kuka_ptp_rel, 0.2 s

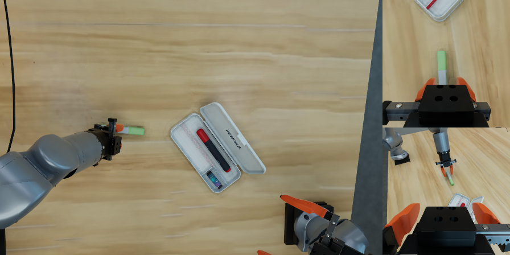R joints 34 56 -59 49 26 -22, 123 -201 294, 27 71 -65, 92 -39 -4, 91. L joints -47 112 -67 29 -10 50, 242 75 52, 3 -32 -95, -98 15 -8, 34. Camera 341 -15 734, -12 -11 -99, 0 -99 11

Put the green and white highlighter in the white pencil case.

L: PTP_REL {A1 1.04, A2 -0.19, A3 1.70, A4 -1.57, A5 0.54, A6 -0.86}
L: GRIP(34.7)
